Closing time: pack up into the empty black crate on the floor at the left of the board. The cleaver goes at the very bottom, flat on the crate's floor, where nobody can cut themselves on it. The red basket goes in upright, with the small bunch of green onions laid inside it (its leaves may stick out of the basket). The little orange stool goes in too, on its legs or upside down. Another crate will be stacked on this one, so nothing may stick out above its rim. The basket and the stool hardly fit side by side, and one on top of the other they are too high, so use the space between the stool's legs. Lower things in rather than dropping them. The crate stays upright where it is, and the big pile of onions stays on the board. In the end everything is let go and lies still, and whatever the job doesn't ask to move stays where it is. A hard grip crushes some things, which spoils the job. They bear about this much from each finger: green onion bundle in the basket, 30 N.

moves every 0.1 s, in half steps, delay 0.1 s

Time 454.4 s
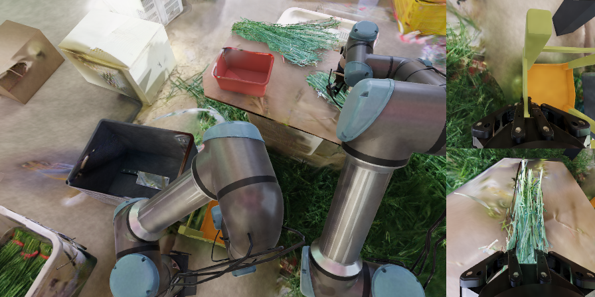C563 R586738421500600500412500453039 L497795310491600503405490531011

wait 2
R498498505 L500494500
R496498509 L500490500
R492500515 L501470502
R490502519 L503452505
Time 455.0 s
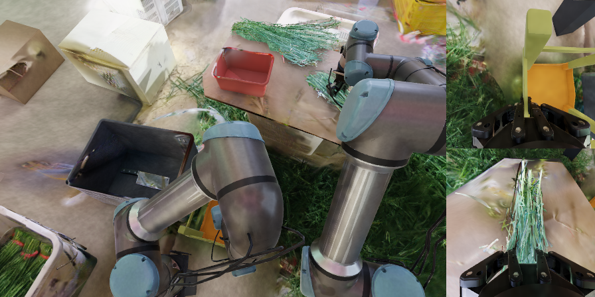C563 R586737422500600500412500453039 L497795310491600503405490531011

R490504519 L507420512
R488504520 L508394519
R489504517 L513362529
R491504516 L515336537500498500490
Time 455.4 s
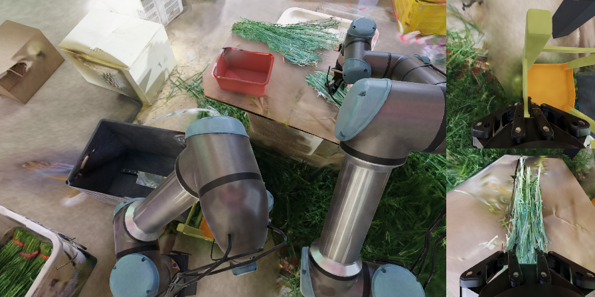C563 R584737424500600501412500453039 L497787311491600503405490531011

R494504510 L517316545500496500490
R497504506 L520300550502494499490
R497506504 L519298556502490499490
R498506501 L516298559502486499490
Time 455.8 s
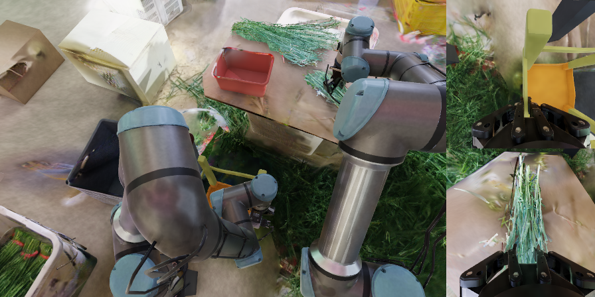C563 R584737426500600501412500453039 L500766316490600503405490529011

R500506500 L509300572499478498490
R500504500 L503302582499470498490
L491308598499456498490
L480314611499446498490
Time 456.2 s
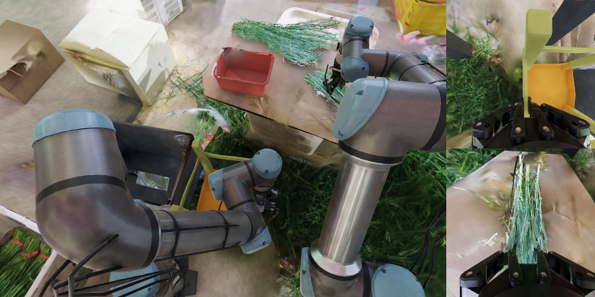C563 R583737426500600500412500453039 L501743325491600502403490521011

L459334626499432498490
L442350638499422498490
L417378646501412497490
L400400651501404497490
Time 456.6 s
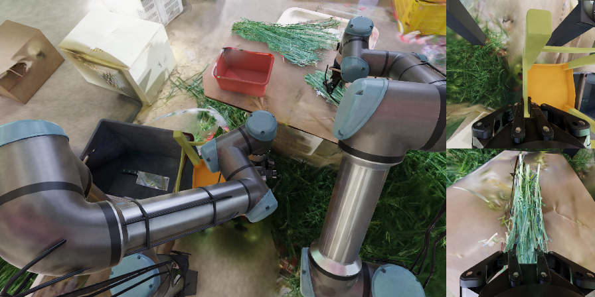C563 R583737426500600500412500453039 L497723339491600499401491496011

L376426653501398497490
L360446654501394497490
L344464649501390497490
L331476643501388497490
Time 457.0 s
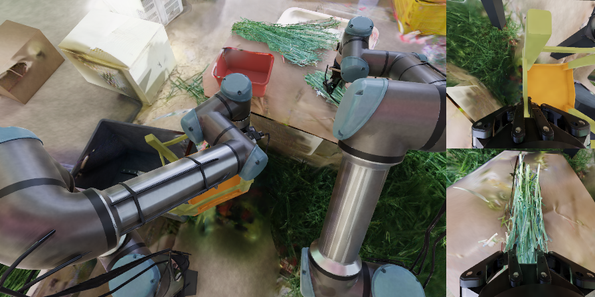C563 R583737426500600500412500453039 L484713357493600496411492456011

L319484629501388497490
L311488617501388497490
L301492598501390497490
L293494584501390497490
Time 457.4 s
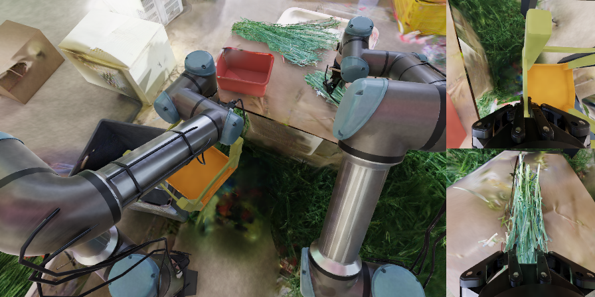C563 R583737426500600500412500453039 L463711373496600494440493420011

L287496569501390497490
L282498558501390497490
L279498548502390499490
L278498542502390499490
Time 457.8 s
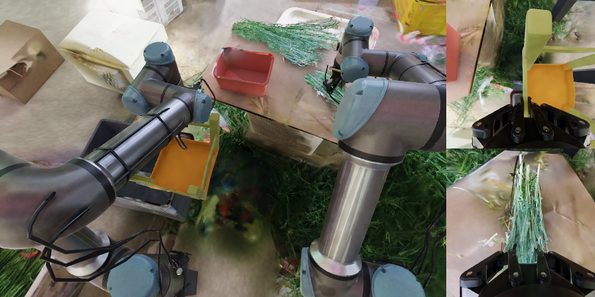C563 R583737426500600500412500453039 L438711383500600493481493402011

L282498529502392499490
L287498517502392499490
L284498500504392498490
L284498487504390500490
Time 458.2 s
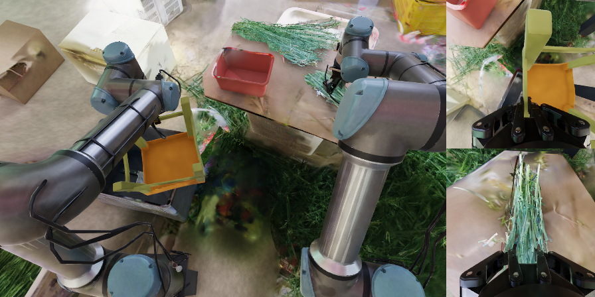C563 R583737426500600500412500453039 L412711386503600494526494404011

L280498471503386501490
L278498458503384501490
L285500450503388501490
L293500448503390501490
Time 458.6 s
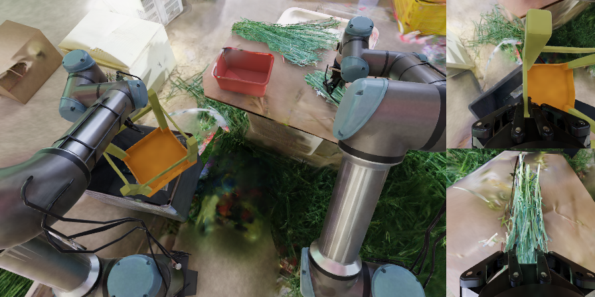C563 R583737426500600500412500453039 L385711384505600497567495426011

L318498452503404501490
L340498459503416501490
L377498469502436499490
L408498477502452499490
